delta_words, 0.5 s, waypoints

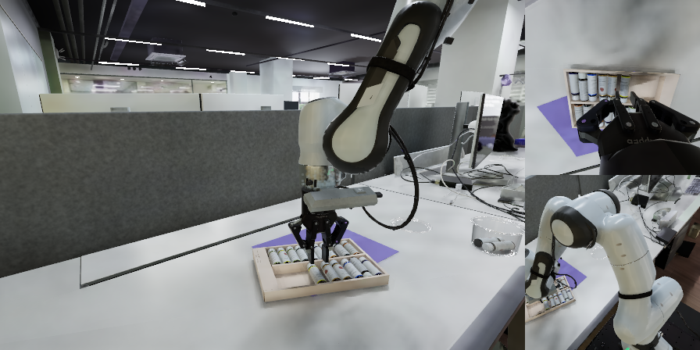R 119 320 535, 1 100 -3, -98 0 -19, 30. Camera 383, -1 23 97, 100 3 0

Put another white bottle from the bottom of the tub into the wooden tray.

R right 157 up 33 away 32 tipnear 3 ccw 25 tipleft 3 open 1
